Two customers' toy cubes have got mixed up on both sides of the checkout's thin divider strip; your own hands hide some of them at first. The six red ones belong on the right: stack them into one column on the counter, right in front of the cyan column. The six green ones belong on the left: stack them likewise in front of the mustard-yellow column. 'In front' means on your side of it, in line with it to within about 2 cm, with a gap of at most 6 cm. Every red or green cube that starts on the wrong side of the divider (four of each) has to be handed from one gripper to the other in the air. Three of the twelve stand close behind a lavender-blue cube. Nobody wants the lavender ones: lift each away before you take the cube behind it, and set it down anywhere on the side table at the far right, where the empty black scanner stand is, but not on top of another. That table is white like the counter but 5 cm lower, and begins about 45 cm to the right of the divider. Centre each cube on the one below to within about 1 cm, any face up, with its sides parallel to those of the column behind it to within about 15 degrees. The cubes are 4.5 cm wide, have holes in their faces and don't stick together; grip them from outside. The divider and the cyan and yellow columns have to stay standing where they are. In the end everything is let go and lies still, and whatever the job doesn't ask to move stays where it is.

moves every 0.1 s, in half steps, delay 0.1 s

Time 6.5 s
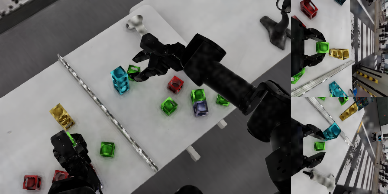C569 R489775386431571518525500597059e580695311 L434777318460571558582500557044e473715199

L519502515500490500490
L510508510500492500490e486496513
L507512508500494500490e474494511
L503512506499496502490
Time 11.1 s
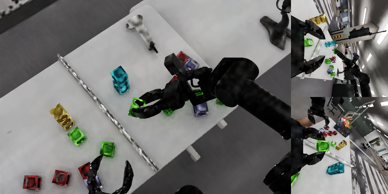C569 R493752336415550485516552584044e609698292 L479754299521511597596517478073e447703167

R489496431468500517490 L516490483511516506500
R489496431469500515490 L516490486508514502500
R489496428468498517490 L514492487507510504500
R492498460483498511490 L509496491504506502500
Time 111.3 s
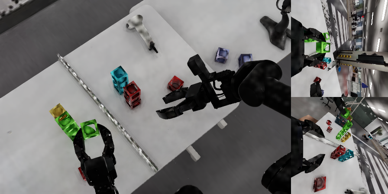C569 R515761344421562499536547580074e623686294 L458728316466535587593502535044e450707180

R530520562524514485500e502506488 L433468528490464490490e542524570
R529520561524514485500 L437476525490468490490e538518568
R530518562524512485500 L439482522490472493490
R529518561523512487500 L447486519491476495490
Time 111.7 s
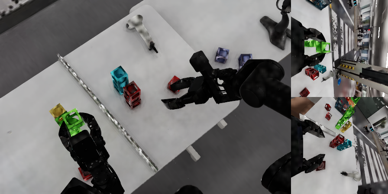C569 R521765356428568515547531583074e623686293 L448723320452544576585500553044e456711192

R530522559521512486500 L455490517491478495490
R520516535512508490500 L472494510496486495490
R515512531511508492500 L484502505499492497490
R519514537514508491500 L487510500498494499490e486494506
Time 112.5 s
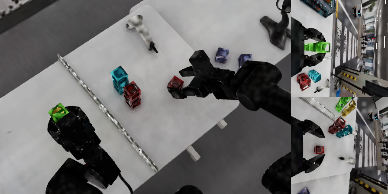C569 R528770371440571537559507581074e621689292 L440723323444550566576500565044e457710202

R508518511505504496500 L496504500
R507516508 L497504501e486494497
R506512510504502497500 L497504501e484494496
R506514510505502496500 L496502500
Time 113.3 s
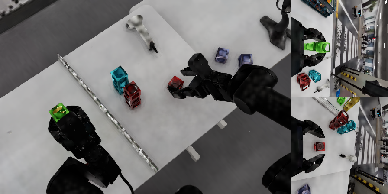C569 R529775374444571542561501579074e619691291 L440724323444550565576500565044e456709202

R503502504
R503502504
hold
hold
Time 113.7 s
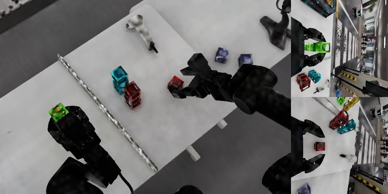C569 R530776374444571543561501579074e619692291 L440724323443550565576500566044e456709202

hold
R504512502502502501500 L499518502
R504526502 L498534504
R504546497 L502538501
R501556498 L503530499
R501548498498500499483 L503518499
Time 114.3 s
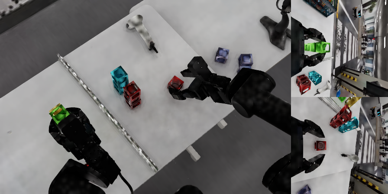C569 R530782375444570544562500579074e617694290 L439729323443550565575500566044e456709201

R502536496498500499483 L503514499e489496494
R499516502500500500460 L502506501500502500524e486494497
R501510498500500500460 L499500502500502500524
R498502499500500500460 L501498503500502500522
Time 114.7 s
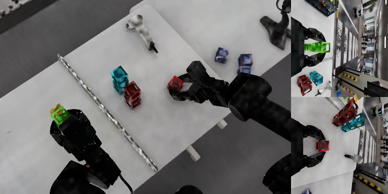C569 R530788375445571544562500579049e614696290 L439732323443550565576500566051e455709200

R499502497500500500460 L501498503500500500511
R499488497500500500460 L508488493
R501476498500500500460 L515478485
R502454501 L528470474
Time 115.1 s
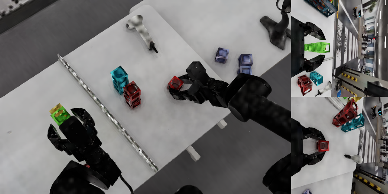C569 R530787374445571544562500578044e614696290 L440730322443550565575501566067e455709200

R502440501500504500490 L529468463499502497500
R488434496500506500490 L527502458494506494500
R475436491502506501490 L519534456490506493500
R464438487501506503490 L515558456487506491506
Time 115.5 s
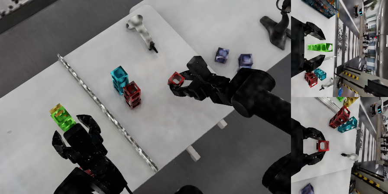C569 R529776374447571546565500576044e618693290 L445729315446554565577500564067e455710195

R463442485499506502490 L511560463487506491506
R458442485500506500490 L505562464487506491505
R455440487502506501490 L507564465487508491500e512506465
R451440485503506504490e476524494 L505566464487506491500e513506466
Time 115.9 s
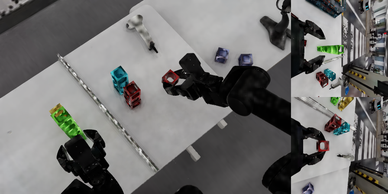C569 R523766371450572548569500572044e617694289 L448741308453563562580501559072e454710189

R451444485501508503490e470526493 L505566464488506489500
R448448483501508503490 L505566466487506491500
R447446485502506501490 L503568465486506492500
R445452480501506503490 L506568467487506491500
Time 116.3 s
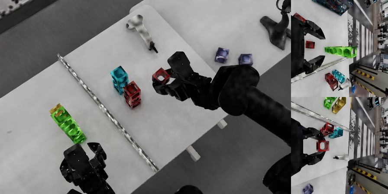C569 R514756368453571552573499568044e611699289 L449754301460571558583501555073e455710183

R442454480501506503490 L505568466487506491500
R440464477499506502490 L505566469487506491500
R441466480501506503490 L504562471487506491500
R458478485 L503540481491504495500
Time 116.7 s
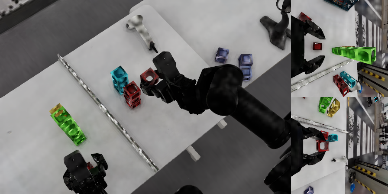C569 R503749364456571555577500563044e601704288 L450767295468578553586500552073e453709180

R466484487500502500490 L500528487495502497500
R468488487 L504524493496502495500
R463488485499502502490 L502524492
R474492489 L503520495496502498500
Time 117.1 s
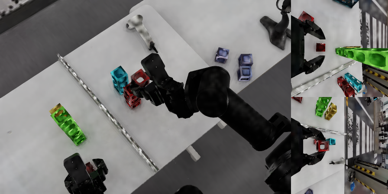C569 R496746361457571556579500562044e593707288 L450773292471581551586500550073e453709180

R484496491 L504510497
R489502494500502500490 L502506501
R489506494 L501504503
R486506492 L501506503
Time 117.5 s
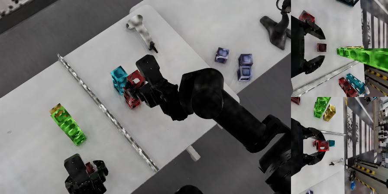C569 R493745360457571556580500560044e590709287 L450775292471582550587500550073e453709180

R486506497 L504506502
R487506495500502500490 L504506502e512504499
R487506495 L504504502
R491504495 L503504499
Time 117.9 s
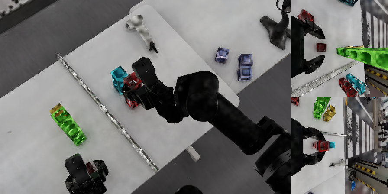C569 R490747359458571557580500560044e588709287 L451776292471582550587500549073e454710180

R498500499
hold
hold
R495516504 L502514501
R494530508502502501490 L502526501
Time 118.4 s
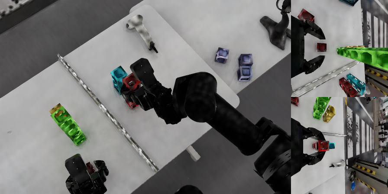C569 R490747359458570557580500560044e587710286 L451777292471582550587500550073e454710180

R495534504 L504546497
R498530499 L505556498
R500520500 L505550496498502499484
R503514499 L505536496498502499484
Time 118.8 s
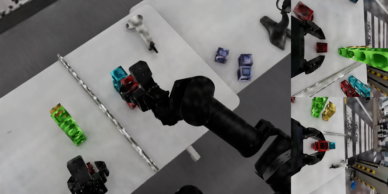C569 R488752360458570558581500559044e587710286 L450785292472582550587500549072e456711180

R503508499498500499525 L503520499500500500460
R503506499498500499525 L504510502500500500460
R501502498500500500522 L504504500500502500460
R500500500500500500511 L504504497498502499460
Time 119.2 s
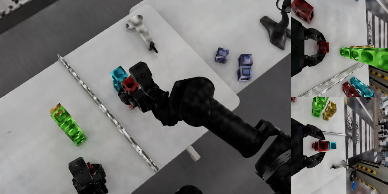C569 R489754360458570558581500559061e587710286 L450789292472582550587500549044e456711181

R506490494 L504488497498500499460
R509480487 L504474497500500500460
R515462481502498501500 L502456501506504494490
R519454474503496504500 L503450499508508486490
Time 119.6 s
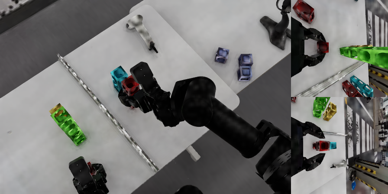C569 R490751358458571557581500559068e589710285 L452785292473582551588499548044e455710180

R514466465509486509500 L508450506512512477490
R511482458513476514500 L518454512518516471490
R508500447515470515507 L520460513518516471490
R505504444515470515507 L525462513516516470490
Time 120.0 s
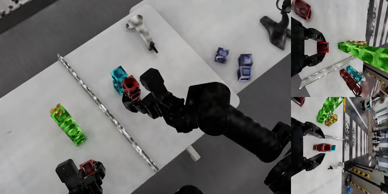C569 R492745351446562556573502568068e601707282 L455776293494580560590478538044e449706175

R503510440513470514506 L527464517516516470490
R503510440515470515500 L522464519518516471490e486490492
R502512442515470515500 L523466517518516471490e490492497
R504518441513470514500 L525470513516514470490
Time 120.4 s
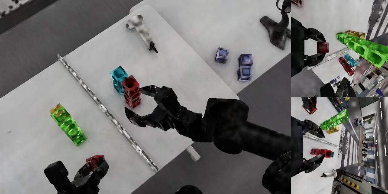C569 R491744341427548550557501582074e616699279 L463769297520570569586454522044e445704172

R504518446513470514500 L526472514514516469490
R506520446514472512500 L525468518516516470490
R505520448514472512500 L523468517515516472490
R503520447513470514500 L528472515516516470490
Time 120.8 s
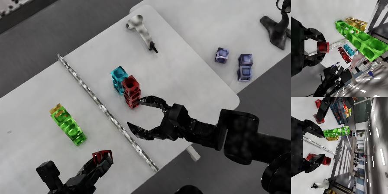C569 R490745331413533537538496592074e623695277 L469762300543554572574434506044e443703174

R504520450513472514500 L529472518516514470490
R504520450513472514500 L530476516513514471490
R501516451513472514500 L526478514513514475490
R501516455515472515500 L519480515511512479490
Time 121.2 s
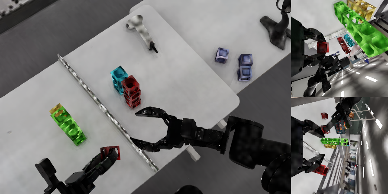C569 R490747320404520520519489598074e622696276 L476756303561534572558419490044e442703179

R500514457515474515500 L517484511508508486490
R499516463512478511500 L511488508505506491490
R500512470509482509500 L511490506504504493490
R501508478506488506500 L506494506
